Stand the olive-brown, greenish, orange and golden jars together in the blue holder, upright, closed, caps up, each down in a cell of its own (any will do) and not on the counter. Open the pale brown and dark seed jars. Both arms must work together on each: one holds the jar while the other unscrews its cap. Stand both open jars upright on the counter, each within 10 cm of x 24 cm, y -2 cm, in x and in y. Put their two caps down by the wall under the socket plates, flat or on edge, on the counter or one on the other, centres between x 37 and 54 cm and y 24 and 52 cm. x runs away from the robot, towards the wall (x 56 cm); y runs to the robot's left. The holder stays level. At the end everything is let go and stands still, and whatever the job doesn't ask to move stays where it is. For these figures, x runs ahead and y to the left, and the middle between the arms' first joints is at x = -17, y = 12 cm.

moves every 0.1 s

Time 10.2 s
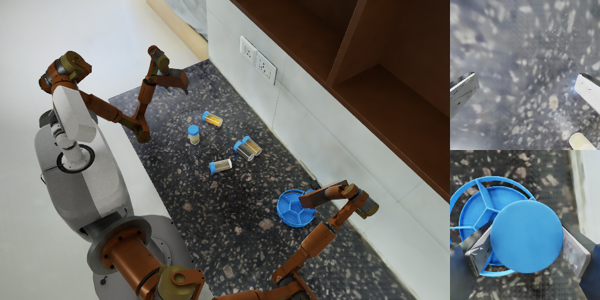C557 R585771374487592536592497539047e548747292 L446774512521597515594485469084e404775466

R501507500498500504490
R500508500
R499509500500500499490
R499509500
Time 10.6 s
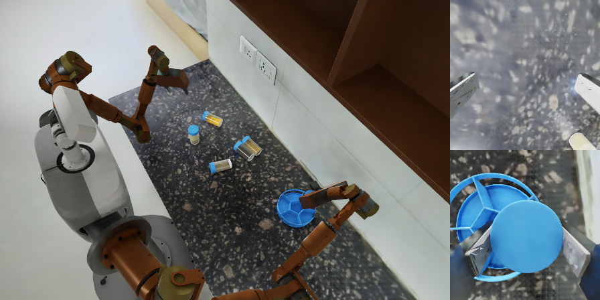C557 R585774374485592535592500539047e548747292 L446774512521597515594485469084e404775466

R499509500501500499490
R500505500e494506501
Re496503503
hold
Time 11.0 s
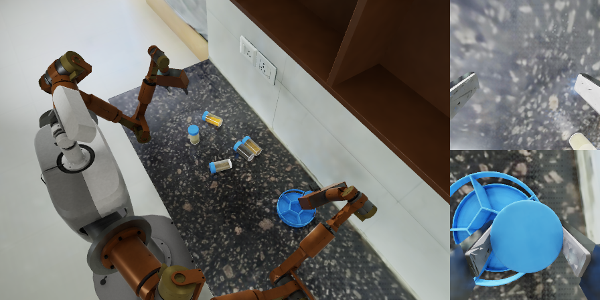C557 R585776374486592536592499539047e546749292 L446774512521597515594485469084e404775466

hold
hold
R500501499499500500514
R500501499499499500511
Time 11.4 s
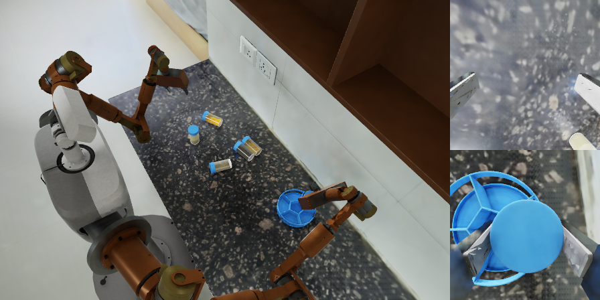C557 R585776374486592536592499539049e546749292 L446774512521597515594485469084e404775466

R500502500500500500509
hold
hold
hold
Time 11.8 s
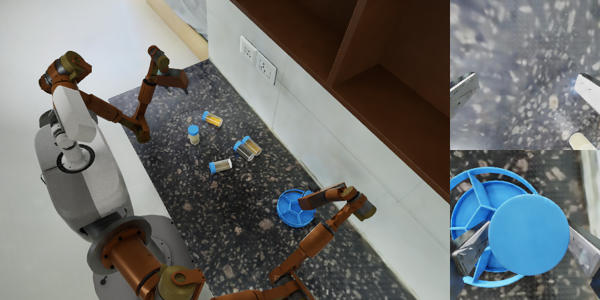C557 R585777374485592535592499539058e546749292 L446774512521597515594485469084e404775466

R501488496499500499500
R503476493
R492465500503501501500
R480458507507502503500
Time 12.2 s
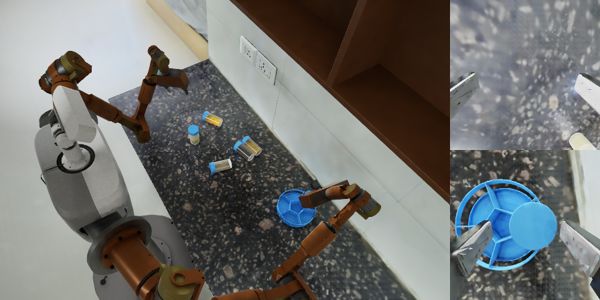C557 R583766373485591538593499538058e547748293 L446774512521597515594485469084e404775466

R462471521509502503500
R448486532509502503500
R441496536508501504500
R442498536507502503500
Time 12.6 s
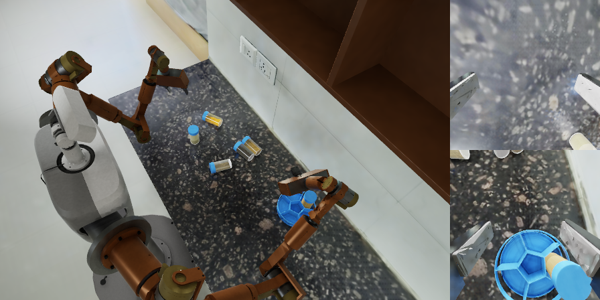C557 R562759386483585549594499534058e537755300 L446774512521597515594485469084e404775466

R442500536506502502500e461521525
R442501536506501502500e459520524
R441501536506501503500
R442501536506501502500
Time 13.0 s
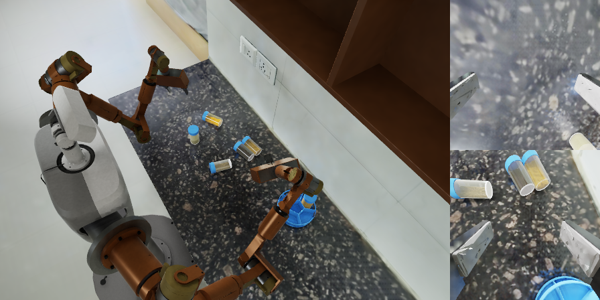C557 R538759401481580557595499532058e521762310 L446774512521597515594485469084e404775466

R442501536506501502500
R442500536506502502500
R442500536506502502500
R442500535507501502500
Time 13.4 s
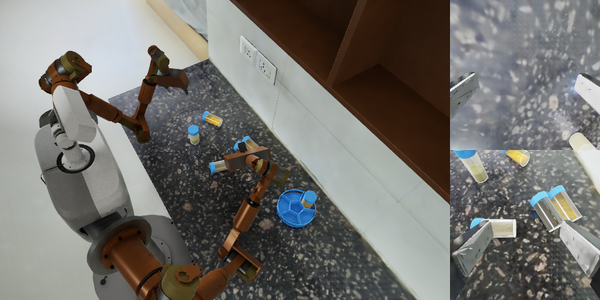C557 R514760417481574565596499529058e505767316 L446774512521597515594485469084e404775466

R442501535507501502500e472507506
R441501535506501502500e479505505
R443502535506501502500
R442504535506502502500
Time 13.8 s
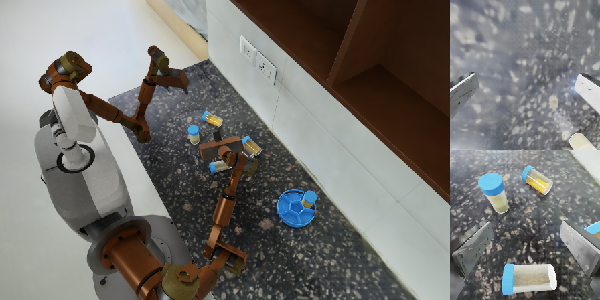C557 R493760430481567571596499527058e494770319 L446774512521597515594485469084e404775466

R446511532505502502500e481504502
R449515530505501502500e492503498
R466516522504500500500
R476513515503500500500
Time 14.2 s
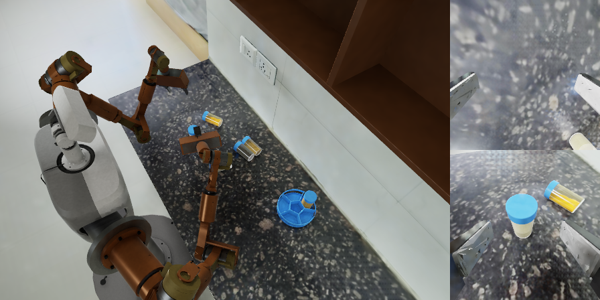C557 R472766443481561577597499525058e487771319 L446774512521597515594485469084e404775466

R488508507e505501498
R496502501e511499498
hold
hold
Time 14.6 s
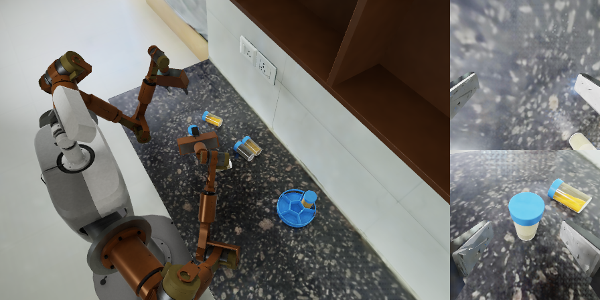C557 R470768444481561577597500525058e488771319 L446774512521597515594485469084e404775466

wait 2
R498505509500501500509
R496509517501501501509
R495513523e516492510
R494516526e522489513
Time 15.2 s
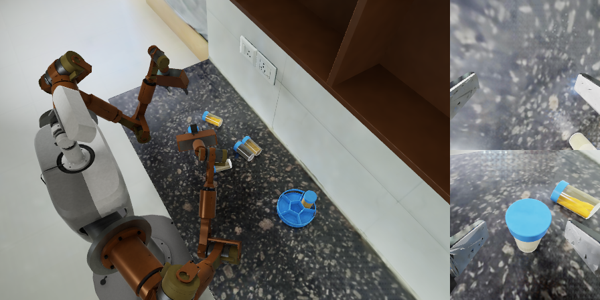C557 R468772452481560578597500524066e489770321 L446774512521597515594485469084e404775466

R497513522
R497511516
R497506508e508495505
R499502502e510497502
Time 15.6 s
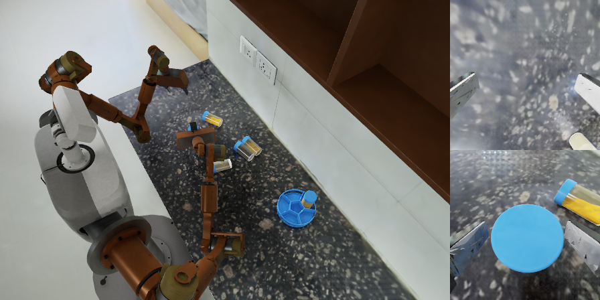C557 R467776457481560578597500524066e493767325 L446774512521597515594485469084e404775466

hold
hold
hold
R500500500500500500460 L500500500500500500483
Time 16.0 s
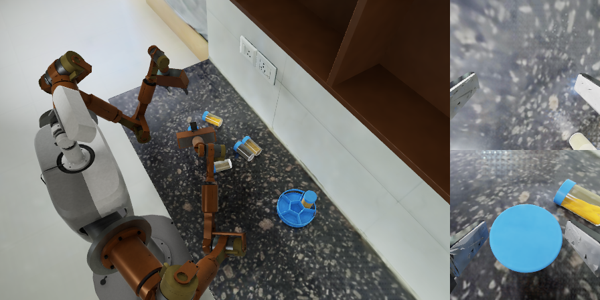C557 R467776457481560578597500524066e493767325 L446774512521597515594485469084e404775466

R500500500500500500460 L500500500500500500483
R500499500500500500460 L500500500500500500495
R500500500500500500460
R500500500500500500460
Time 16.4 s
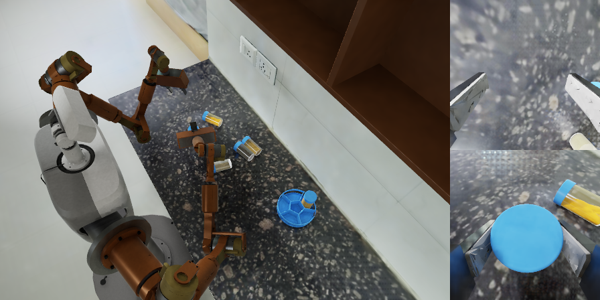C557 R467776457481560578597500524047e494767325 L446774512521597515594485469067e404775465

R500500500500500500460
R500488500 L504499497498494497500
R500476500 L508498495496488493500
R509460493500502499490 L516497491492481489500
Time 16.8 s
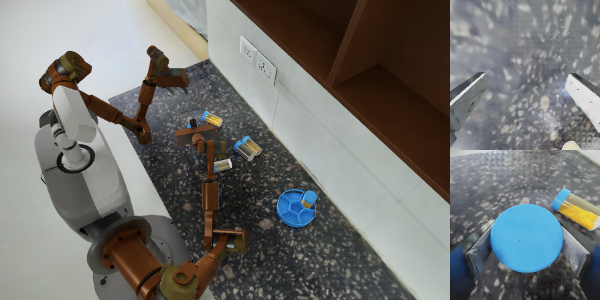C557 R467769456481560577597500523047e496765326 L449774511526596514596477483067e407775462

R517451486500504498490e525485510 L521496489489475485500e513497478
R533460475501507497490e531492496 L525496487484473485500e515495479
R546475465501509497490 L525498486480472485500
R551488460500511497490 L524499484477473487500
